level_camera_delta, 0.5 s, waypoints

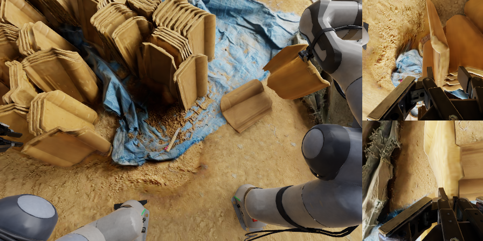R 546 670 484, 14 99 -9, -91 9 -41, 9. L -610 661 134, 39 92 1, -50 21 84, 41. Camera 1015, 0 95 30, 100 0 0

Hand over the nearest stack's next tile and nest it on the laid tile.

R500503501500491497491 L498503504500500499501
